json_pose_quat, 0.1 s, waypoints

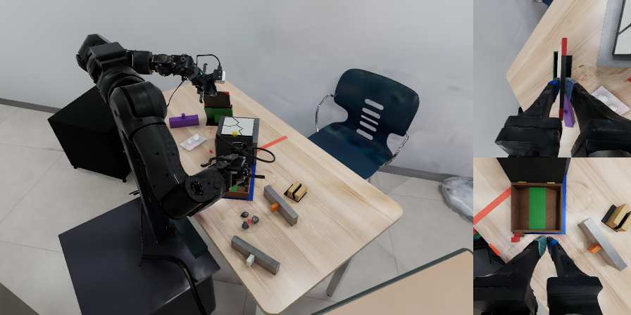R 243 -172 120, 36 45 -82, 77 -63 -1, 0. L 385 207 202, 61 9 -79, -53 -69 -49, 6. Camera -124 -718 825, 41 61 -68, 83 -56 0
{"right": {"position": [0.243, -0.172, 0.120], "rotation": [0.132, -0.862, -0.407, -0.273], "gripper": 0.000}, "left": {"position": [0.385, 0.207, 0.202], "rotation": [0.167, -0.876, 0.358, -0.278], "gripper": 0.006}}

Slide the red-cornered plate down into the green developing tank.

{"right": {"position": [0.244, -0.172, 0.120], "rotation": [0.131, -0.861, -0.409, -0.272]}, "left": {"position": [0.391, 0.213, 0.195], "rotation": [0.168, -0.876, 0.356, -0.279], "gripper": 0.000}}
